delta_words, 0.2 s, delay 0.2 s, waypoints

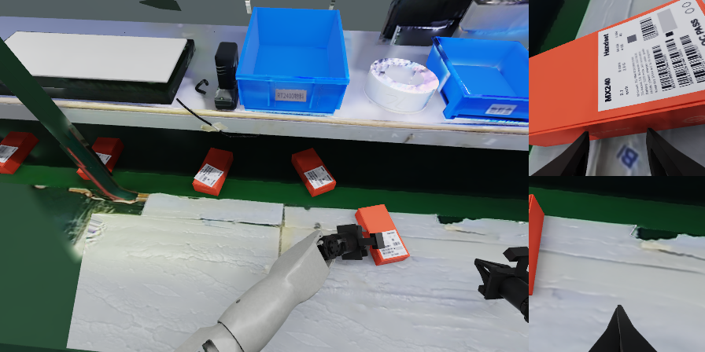R 573 707 206, -4 61 79, 100 -1 6, 0. L 318 797 310, 77 55 32, 11 38 -92, 45. Base. Head 0 55. Camera 826, 0 82 57, 100 0 0

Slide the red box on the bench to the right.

R right 1 near 1 tipaway 0 L right 41 down 4 away 3 tipaway 1 ccw 1 tipleft 2 close 1 B500500500 E500501
